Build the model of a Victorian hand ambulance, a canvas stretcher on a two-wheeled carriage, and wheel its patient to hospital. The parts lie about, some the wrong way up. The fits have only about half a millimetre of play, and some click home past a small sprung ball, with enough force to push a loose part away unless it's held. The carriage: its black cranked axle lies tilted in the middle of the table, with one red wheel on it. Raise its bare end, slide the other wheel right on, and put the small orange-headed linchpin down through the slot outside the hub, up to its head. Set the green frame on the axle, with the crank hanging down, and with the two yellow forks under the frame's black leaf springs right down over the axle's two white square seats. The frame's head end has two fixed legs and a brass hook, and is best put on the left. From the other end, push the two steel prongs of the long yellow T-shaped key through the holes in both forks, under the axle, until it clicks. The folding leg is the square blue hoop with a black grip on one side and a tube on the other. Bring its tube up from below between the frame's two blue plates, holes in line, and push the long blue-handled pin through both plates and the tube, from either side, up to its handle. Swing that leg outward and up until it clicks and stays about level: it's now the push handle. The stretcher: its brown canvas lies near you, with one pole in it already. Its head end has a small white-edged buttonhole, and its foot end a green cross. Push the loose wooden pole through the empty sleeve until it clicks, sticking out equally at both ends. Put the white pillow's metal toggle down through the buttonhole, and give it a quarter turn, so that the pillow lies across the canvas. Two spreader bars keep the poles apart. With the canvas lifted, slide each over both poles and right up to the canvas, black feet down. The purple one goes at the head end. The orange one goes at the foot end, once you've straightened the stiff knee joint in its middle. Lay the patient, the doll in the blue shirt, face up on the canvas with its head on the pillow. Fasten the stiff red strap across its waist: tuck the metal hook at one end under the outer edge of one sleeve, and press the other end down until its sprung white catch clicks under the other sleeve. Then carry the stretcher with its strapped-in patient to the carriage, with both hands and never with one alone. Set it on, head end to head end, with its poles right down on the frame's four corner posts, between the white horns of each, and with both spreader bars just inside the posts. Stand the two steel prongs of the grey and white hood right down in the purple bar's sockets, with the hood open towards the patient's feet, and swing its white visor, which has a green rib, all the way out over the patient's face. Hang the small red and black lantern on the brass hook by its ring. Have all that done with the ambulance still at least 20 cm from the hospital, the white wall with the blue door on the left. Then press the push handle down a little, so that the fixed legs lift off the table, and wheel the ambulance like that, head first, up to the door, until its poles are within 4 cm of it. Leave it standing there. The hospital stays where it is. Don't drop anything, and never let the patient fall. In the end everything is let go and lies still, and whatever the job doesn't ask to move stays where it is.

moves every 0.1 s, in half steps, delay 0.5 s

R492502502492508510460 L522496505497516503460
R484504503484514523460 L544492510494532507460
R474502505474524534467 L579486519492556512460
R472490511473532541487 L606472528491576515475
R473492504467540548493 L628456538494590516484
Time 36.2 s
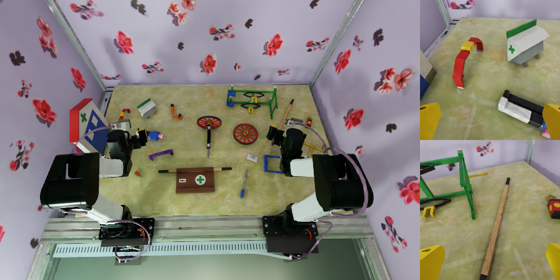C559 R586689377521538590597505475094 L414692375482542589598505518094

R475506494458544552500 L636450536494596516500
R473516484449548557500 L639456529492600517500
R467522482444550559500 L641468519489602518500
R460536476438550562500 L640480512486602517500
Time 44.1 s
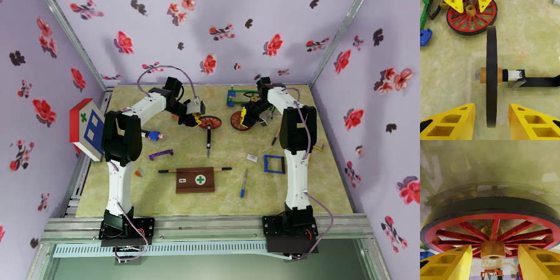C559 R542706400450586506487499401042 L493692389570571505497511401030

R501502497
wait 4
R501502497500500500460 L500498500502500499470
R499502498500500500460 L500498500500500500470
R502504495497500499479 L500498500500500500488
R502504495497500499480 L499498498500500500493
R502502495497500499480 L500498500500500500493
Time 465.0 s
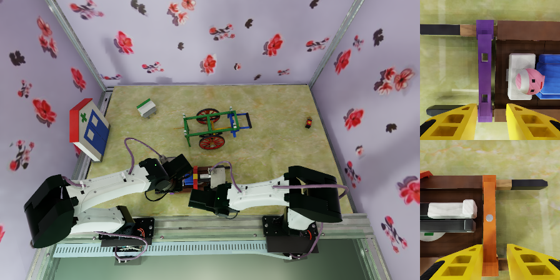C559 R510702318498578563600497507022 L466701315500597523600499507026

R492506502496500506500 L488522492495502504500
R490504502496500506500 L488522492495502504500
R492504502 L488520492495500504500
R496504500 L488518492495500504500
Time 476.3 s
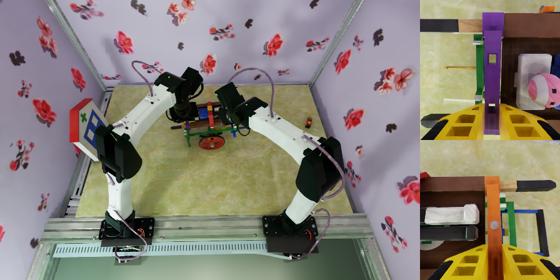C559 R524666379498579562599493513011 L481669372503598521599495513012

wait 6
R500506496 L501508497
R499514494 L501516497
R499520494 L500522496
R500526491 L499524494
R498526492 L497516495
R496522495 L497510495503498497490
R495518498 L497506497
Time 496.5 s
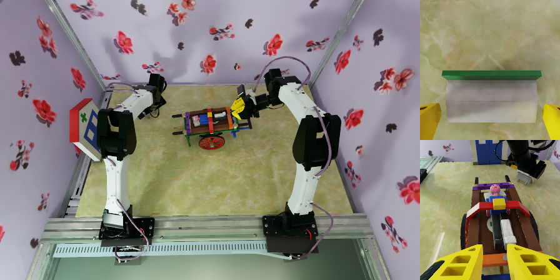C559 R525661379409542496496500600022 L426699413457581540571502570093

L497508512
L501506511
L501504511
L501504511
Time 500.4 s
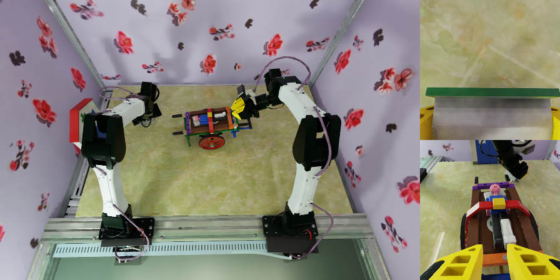C559 R525662379409542496496500600022 L425699396471585544590508543079

L529454453518564492490
L532458450518564492490
L535464447518564492490
L534466445518564492490
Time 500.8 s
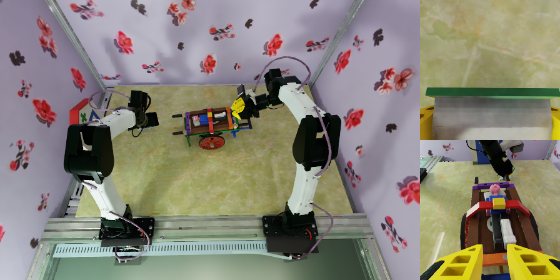C559 R525662379409542496496500600022 L426697388484586549598506521079

L536468444518564492490
L539472442518566492490
L542476439516566492490
L543482432514566491490
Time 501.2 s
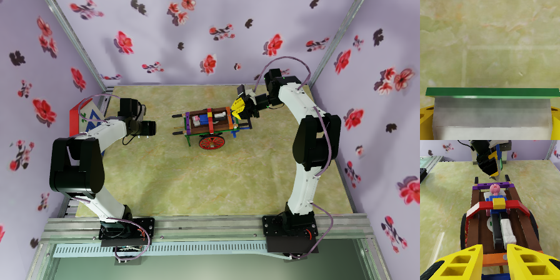C559 R525662379409542496496500600022 L427696377500586551600504494079

L543488425511566491490
L543492421509566491490
L544494418507566490490
L547494415507566490490
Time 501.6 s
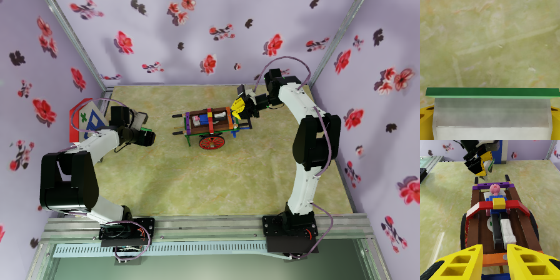C559 R525662379409542496496500600022 L430695369515585551594503467079

L546494413506564489490
L539492431506548489490
L537498437506544489490
L535504442505540487490
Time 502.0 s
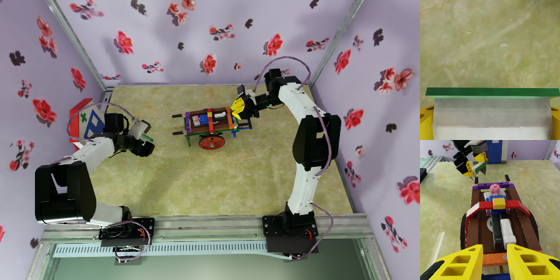C559 R525662379409542496496500600022 L433695359529585545581503442079

L532506446505534487490
L527508459505524487490
L526508470505516487490
L522510477505510487490
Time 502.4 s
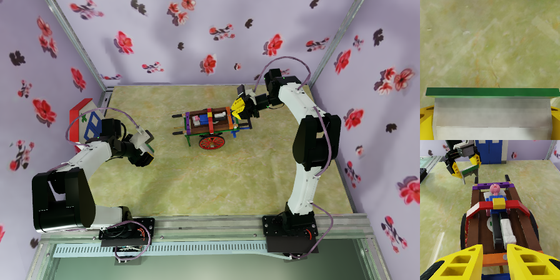C559 R525662379409542496496500600022 L436696350539585535563503423079

L519510485505506487490
L519508489507506486490
L519508493507504486490
L519512493506504484490
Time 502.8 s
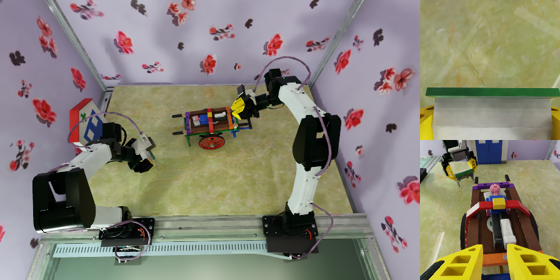C559 R525662379409542496496500600022 L438699345543585531555502417079

L519512493504504485490
L517506494504504485490
L517500494505502487490
L516496492507502486490
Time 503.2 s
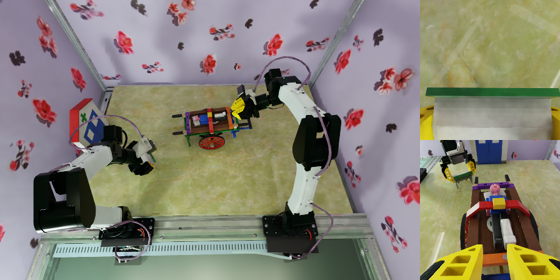C559 R525662379409542496496500600022 L438701344543585530554503416079

L518496492505502487490
L517496490505502487490
L517496490505502487490
L515496489503502488490
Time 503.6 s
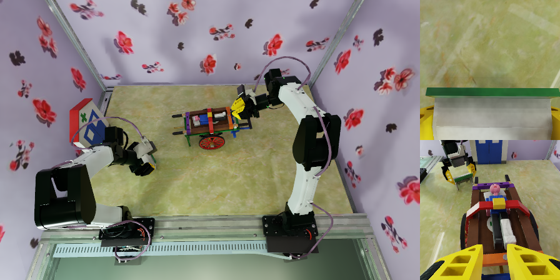C559 R525662379409542496496500600022 L438703344544585530553502415079

L511496491500502491490
L507496492
L505496496
L501496497
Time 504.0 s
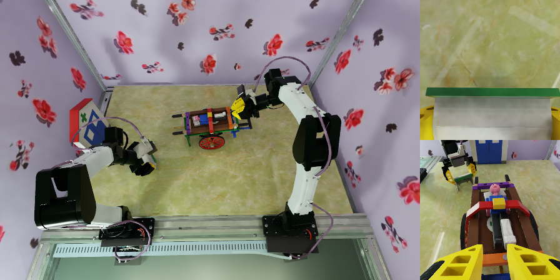C559 R525662379409542496496500600022 L439703345546583531553503415079

L500496500
L500496500
hold
L499496503
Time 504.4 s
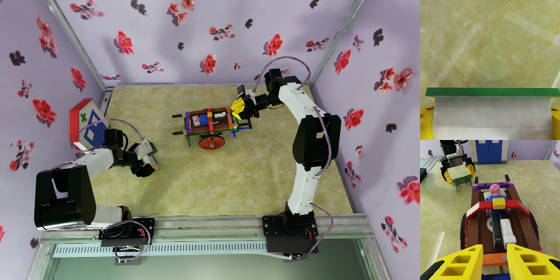C559 R525662379409542496496500600022 L440703343549582531553501415079

hold
hold
L499498503
L499498503
L499496503
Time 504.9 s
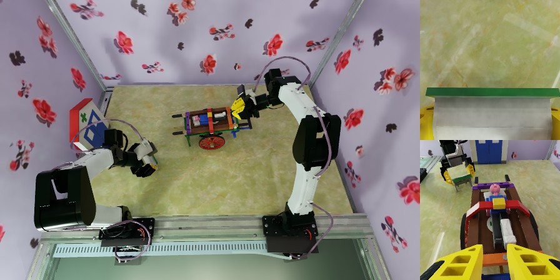C559 R525662379409542496496500600022 L440703343549581531553501415079

L499498503501500502516
L500498504503500501516
L500496504503500501514
L500498504
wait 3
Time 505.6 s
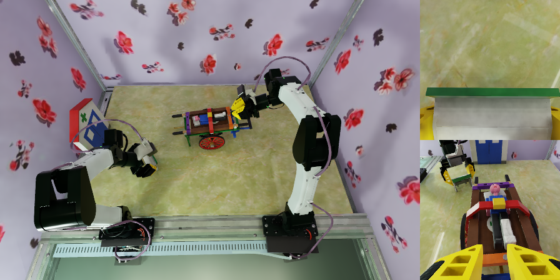C559 R525662379409542496496500600022 L440703343549581531553501415092

hold
L488480492
L475460483
L468442479501492502500
L473440471501488502500
L494456468500476500500
L506472471500464500500
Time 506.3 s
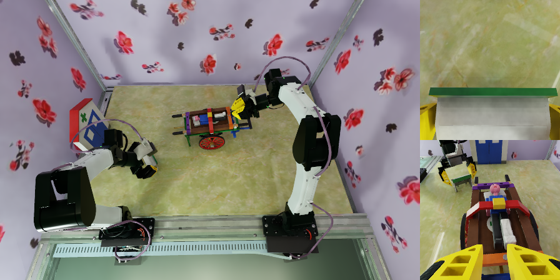C559 R525662379409542496496500600022 L440702343549581532553501415093

L512486474500452500500
L511500477498444501500
L504502489501436502500
L496496500503432503500
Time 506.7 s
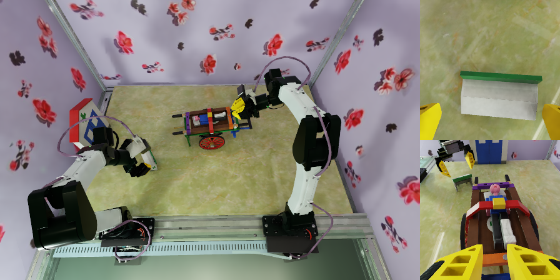C559 R525662379409542496496500600022 L435691342546580539557508418093

L491494504506428504500
L486494509509424505500
L483498510511422504500
L478498515513420505500
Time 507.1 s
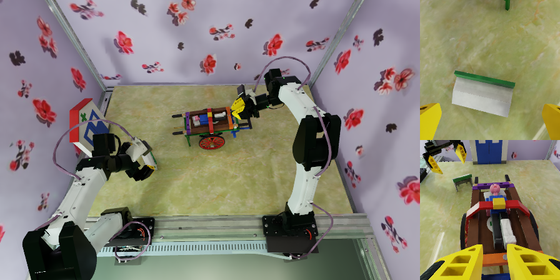C559 R525662379409542496496500600022 L440686337538578550571510430093

L475500518516418506500
L475498522519418507500
L476502524520416506500
L475502527523416507500
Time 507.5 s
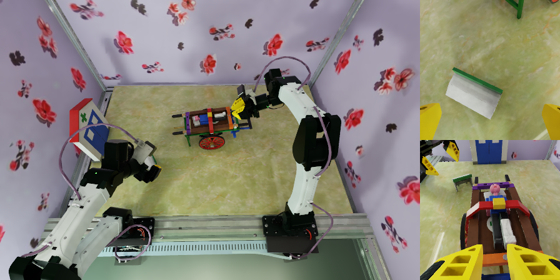C559 R525662379409542496496500600022 L445684335525577559585512448093

L480496529528416507500
L485484534533418505500
L486478533536420506500
L484480527534424506500
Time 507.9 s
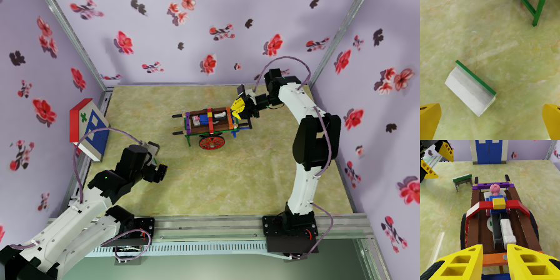C559 R525662379409542496496500600022 L447685334506576565595516473093

L480484518529440506500
L477486513528446509500
L480486509527448512500
L484490509524454513500
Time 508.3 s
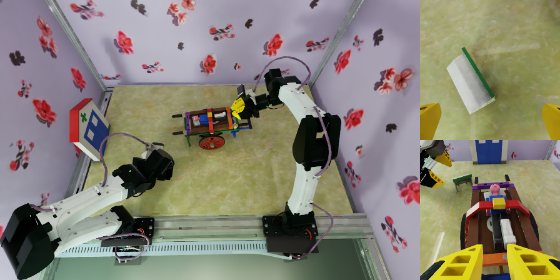C559 R525662379409542496496500600022 L449688336482574565598521504093

L484490508522456514500
L480488505523460516500
L480488505519470518500
L477486502516482517500
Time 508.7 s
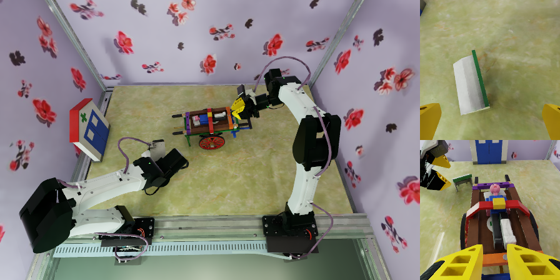C559 R525662379409542496496500600022 L451688338466569563594519529093

L474484501515490517500
L476484505513494518500
L478484506513496518500
L481486507511498519500
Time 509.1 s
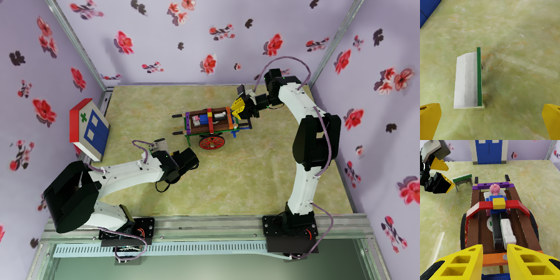C559 R525662379409542496496500600022 L452689338454567559586518547093

L484486508510500517500
L487488506509500514500
L492490506506502508500
L495494504503502505500
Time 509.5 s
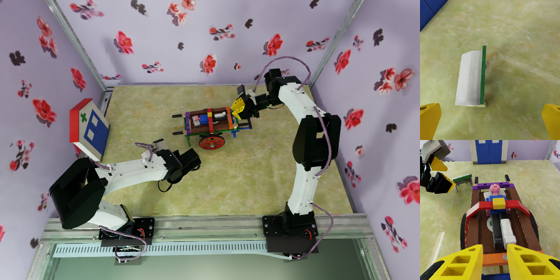C559 R525662379409542496496500600022 L451689338452566558584517551093

hold
hold
hold
hold
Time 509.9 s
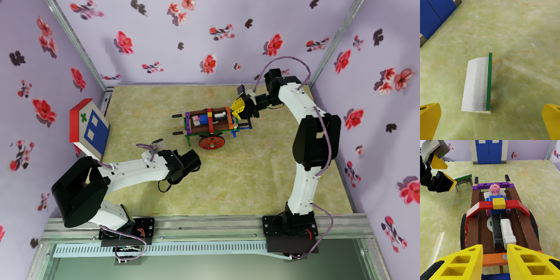C559 R525662379409542496496500600022 L449688338448561560583520552093

L491514509498502501460
L482524519498504501460
L484526518500504500460
L481526522501504497471
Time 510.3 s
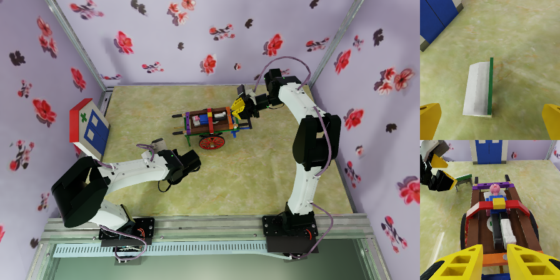C559 R525662379409542496496500600022 L449687339447559561583520552093

L489520525504506494481
L489518525504506494495
L493512523506504493500
L497508523507504490500
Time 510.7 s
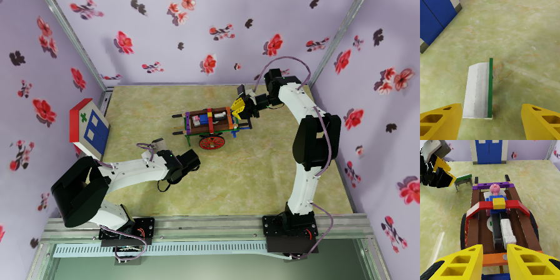C559 R525662379409542496496500600022 L447689340446559560583524551045

L498506521507502490500
L496508520507500490500
L497508517507500490500
L495510518507500490500
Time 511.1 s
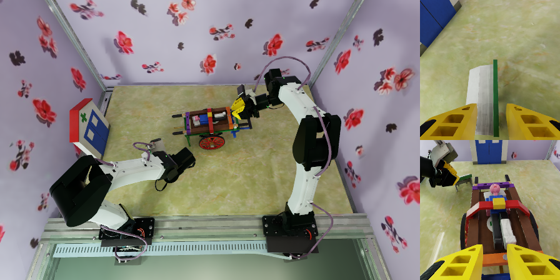C559 R525662379409542496496500600022 L444693342446559560583526548026

L497510512505500491500
L500506509505500491500
L503504507505500491500
L503506505503500492500
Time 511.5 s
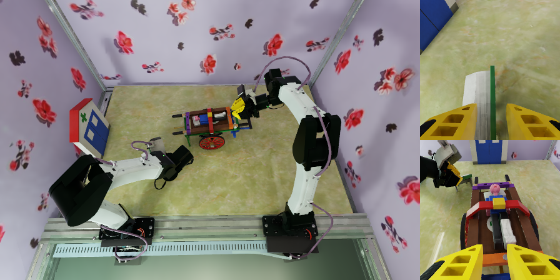C559 R525662379409542496496500600022 L443694345447559561584525548026

L502506504503500492500
L499506503503500492500
L501504502503500492500
L503500503501500493500
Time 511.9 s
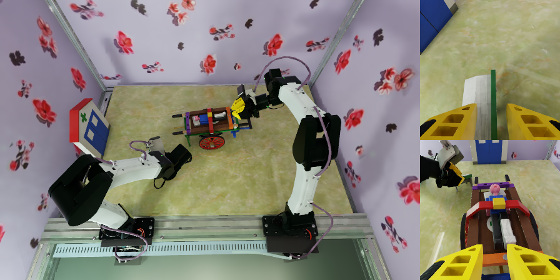C559 R525662379409542496496500600022 L442695346447559561584526548026

L506498504501500493500
L505498502
L503498501
hold
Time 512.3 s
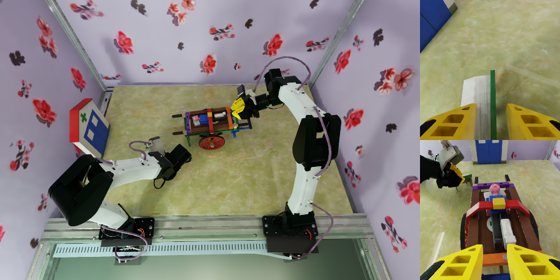C559 R525662379409542496496500600022 L442696346447558562584525548026

hold
hold
L500498500500500500473
L500498500500500500473
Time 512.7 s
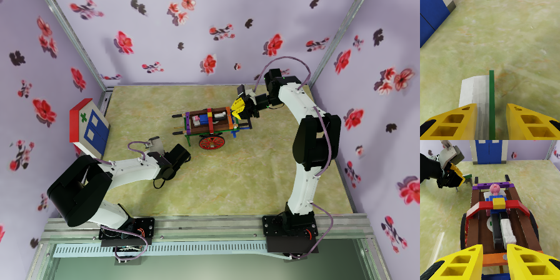C559 R525662379409542496496500600022 L442696346449560562585522548026

L500500500500500500490
hold
hold
hold
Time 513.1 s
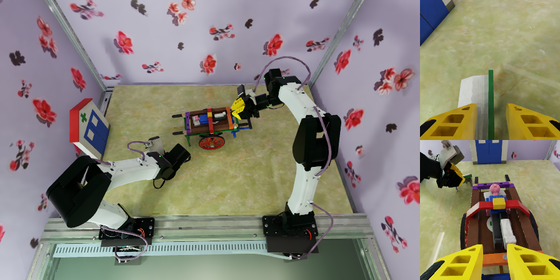C559 R525662379409542496496500600022 L442695346449560562585522548007

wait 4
L500472500
L500444500
L509416505503504497496
L517400508502506495496
L527398510501512493496
L533398509498516492496
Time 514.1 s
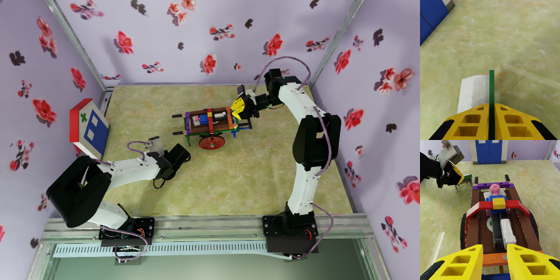C559 R525662379409542496496500600022 L442694346450560562585521548004

L542398509499520487496
L544398510499522487496
L550398512500524485496
L553400515500526485496
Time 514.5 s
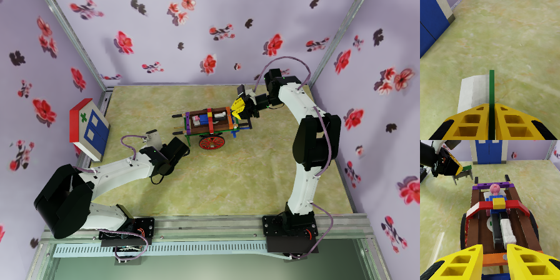C559 R525662379409542496496500600022 L445681349455560566587513548005

L563408526501528482496
L571414535502528479496
L575440549502526481496
L580464560501526484496
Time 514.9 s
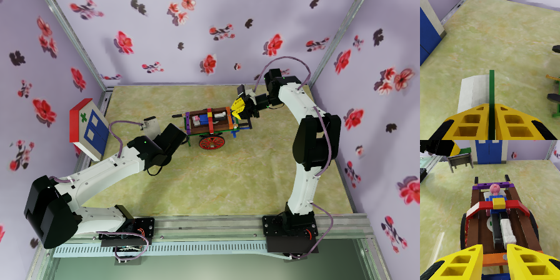C559 R525662379409542496496500600022 L451664352465562571591504541005

L569490559499522487496
L573492568503520483496
L579482576508520479496
L578476574511518477496
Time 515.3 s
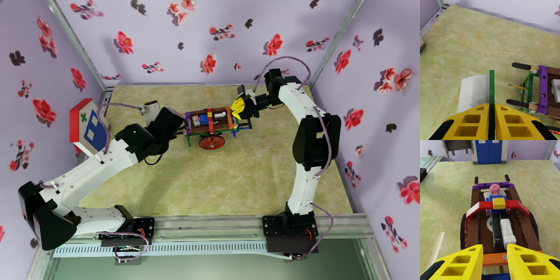C559 R525662379409542496496500600022 L460648356481562576595492530005

L579478576511518477496
L577480570512518479496
L571480568512516479496
L561482556511514482496
